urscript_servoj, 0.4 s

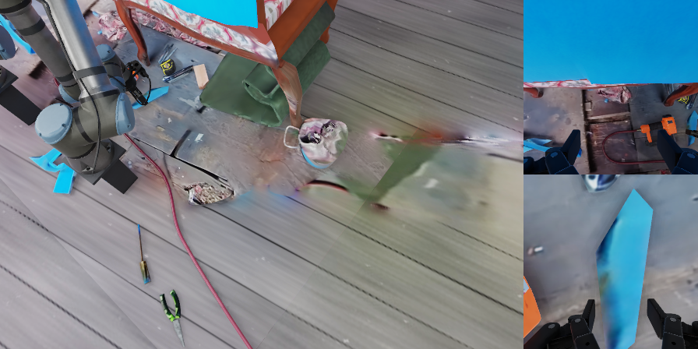R joints -37 -139 -141 13 85 66, 346 -108 36, 12 -3 -99, -24 -97 0, 64. L joints -46 -53 -111 -87 72 42, 367 357 648, 47 -1 -89, -2 -100 0, 88. Camera -56 -1095 1188, 31 24 -92, 56 -83 -3
servoj([-0.6456, -2.4296, -2.4597, 0.2305, 1.4904, 1.1593]) # right
rq_move(69) # right
servoj([-0.8025, -0.9211, -1.9342, -1.5101, 1.2597, 0.7255]) # left
rq_move(0) # left

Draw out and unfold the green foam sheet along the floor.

servoj([-0.6824, -2.2072, -2.5357, 0.1126, 1.4912, 1.1302]) # right
rq_move(124) # right
